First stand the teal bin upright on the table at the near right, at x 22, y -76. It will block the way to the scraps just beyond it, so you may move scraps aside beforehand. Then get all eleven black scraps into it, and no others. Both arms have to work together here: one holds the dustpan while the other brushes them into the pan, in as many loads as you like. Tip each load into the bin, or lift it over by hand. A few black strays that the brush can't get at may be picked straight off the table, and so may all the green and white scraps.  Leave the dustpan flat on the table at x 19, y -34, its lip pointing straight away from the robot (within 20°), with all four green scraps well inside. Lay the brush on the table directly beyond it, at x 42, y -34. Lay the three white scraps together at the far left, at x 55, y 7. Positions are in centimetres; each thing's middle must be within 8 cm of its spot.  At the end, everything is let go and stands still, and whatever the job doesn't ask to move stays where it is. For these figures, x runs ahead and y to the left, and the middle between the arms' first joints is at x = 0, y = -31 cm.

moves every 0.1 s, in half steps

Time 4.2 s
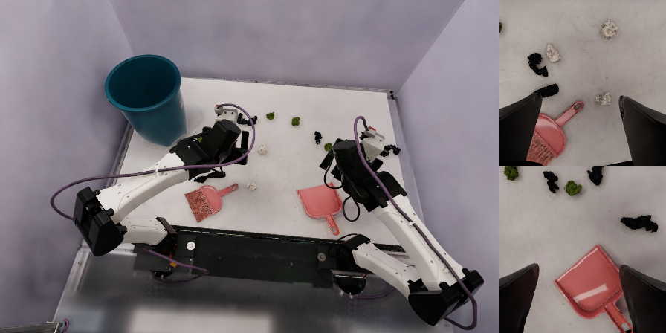C562 R573689356527566570586516452085 L487690367519564574598488486084

R502504500498504502488 L493494507500500500482
R506506502498508504488 L485486513500500502482
R512514503494516506491 L468470527500500504486
R518520505493524511500 L451452540
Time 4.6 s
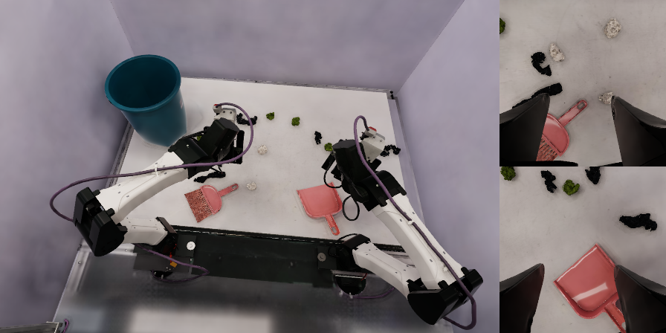C562 R574690356529567568584516449073 L484690369517565574598489487066

R518520505493524513500 L455442542504500504500
R518518505493526515500 L455436544504502504500
R516516505495528516500 L457438540504504506500
R518518505493532517500 L448436546503504508500
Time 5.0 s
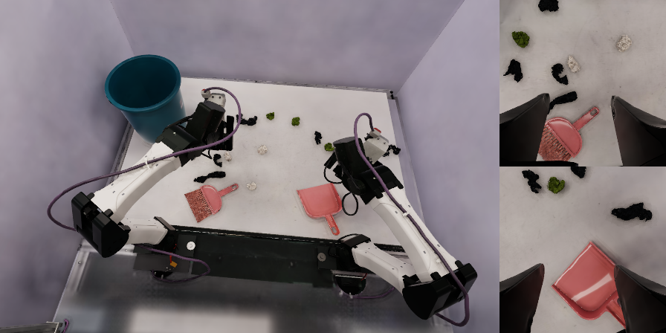C562 R578695356534572561577516438073 L476682376515564575599490489066

R512510505497526514500 L457448538502504506500
R514508505497528514500 L459448535502506506500
R515504507499528516500 L459450535500506506500
R519508509497532518500 L449440544501506508500
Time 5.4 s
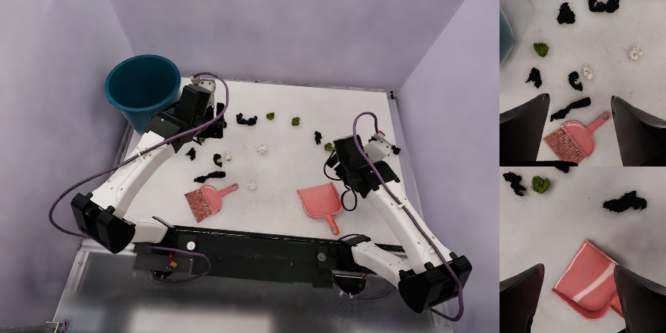C562 R581699356537577552567517428073 L469675382512565575599493490066

R515502511499526516500 L459446537502504506500
R513500511499528516500 L459446535502506506500
R511498513499528516500 L459448533500506506500
R515500513499532516500 L447438542502504506500
